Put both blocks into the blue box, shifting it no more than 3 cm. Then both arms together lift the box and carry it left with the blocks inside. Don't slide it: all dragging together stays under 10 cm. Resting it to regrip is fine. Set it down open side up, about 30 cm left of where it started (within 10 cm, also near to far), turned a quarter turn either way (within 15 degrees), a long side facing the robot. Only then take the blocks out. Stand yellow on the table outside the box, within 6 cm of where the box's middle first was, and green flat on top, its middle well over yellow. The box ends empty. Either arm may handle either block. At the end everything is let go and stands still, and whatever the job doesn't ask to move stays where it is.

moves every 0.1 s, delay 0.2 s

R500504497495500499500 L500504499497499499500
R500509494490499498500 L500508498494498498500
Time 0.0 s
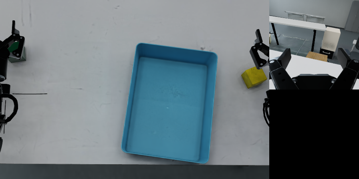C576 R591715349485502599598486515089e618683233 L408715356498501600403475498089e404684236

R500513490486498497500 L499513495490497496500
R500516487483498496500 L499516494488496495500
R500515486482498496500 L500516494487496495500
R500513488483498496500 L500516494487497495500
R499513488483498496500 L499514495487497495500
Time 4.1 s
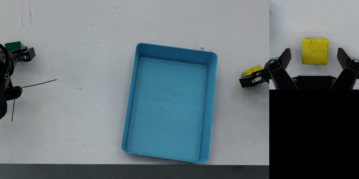C576 R590756325490596524592499539089e608656262 L406757346489582556402499481089e412677254

R500509500 L501506504
R500509499 L501506503e507497508
R500509500e491500506 L501506503e507497508
R500509500e490499507 L499505504
R501505502 L501504504
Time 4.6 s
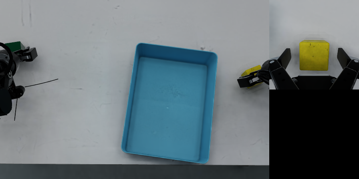C576 R590760326490596525592500539089e606657264 L406761347489582556402499481089e416678257

R500502501500500500460 L502501502500500500460
R500501500500500500460 L501499501500500500460
R500501499500500500460 L501499501500500499460
R500501499500500500460 L501499501500500499460
R500501499500500500460 L501499501500500500460
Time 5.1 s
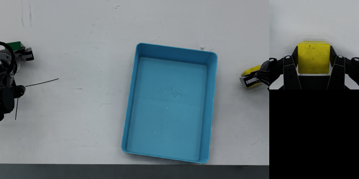C576 R590761327490596525592499539050e603657265 L406762348489582556402500481048e418678258

R500501499500500500460 L501499501500500500460
R500501499500500500460 L501500501500501500460
hold
hold
hold
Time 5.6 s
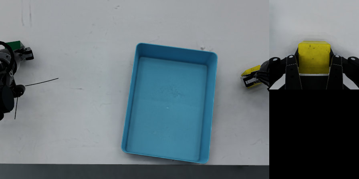C576 R590761327491596525592499539050e604657265 L407762348489582556402500481048e416677258

hold
R500493499 L503485498500501500490
R500485499 L506471497500503500490
R495474501500498500490 L516460492501510500490
R490467502501496500490 L526456485500515500490
R484464501502494500490 L532456482500517500490
R481464499501493500490e498467500 L532456482501518500490
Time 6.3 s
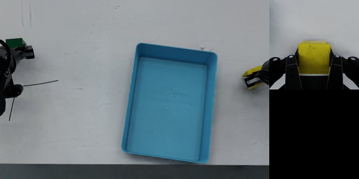C576 R588753325490597523591500542050e605651264 L415747345497582557400500495048e408670253

R479465498501492500490e494466502 L537460481501519500490e482466488
R480465500502491499490 L539464480501519500490e486466492
R481472499501493500490 L535475482501516500490
R484477499501494500490 L531484484500513500490
R484480498501495500490e490478501 L531491483500512500490
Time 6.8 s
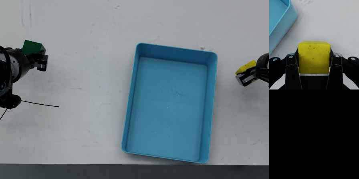C576 R577738322487597522585500553050e605638264 L434729335515582556404500527048e399657247

R489486500501497500490e487480503 L521493490501508500490e499485501
R488487501501495499490 L521497489500508500490e501485503
R483487498501494499490 L526496487500510501490
R479486497501494500490 L533497484500512500490
R485490499501496500490e486484502 L523499489500508500490
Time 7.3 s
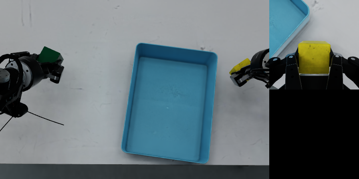C576 R571731321485597521580499560050e601630264 L447727327525582552410500543048e398652247

R484492499501496500490e482483504 L523500488500508500490e503491505
R481491498501494499490 L529500485500510500490e505489507
R476491496501494500490 L535498484500512499490
R484493498501496500490 L524499490500508499490
R484496497500496500490e482489503 L523500488500508500490
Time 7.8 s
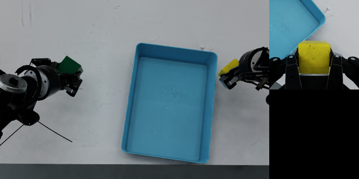C576 R561728319483596520575499566050e595625265 L461727320533582547419500559048e400649250

R480497497500495499490e477488504 L529500485500511500490
R476496496501494499490 L535500482500512500490e510491512
R483497498501496500490 L523500488500508500490e508489510
R484500498501496500490 L523498489500508500490
R480501497501494500490e479495504 L528499487500510500490
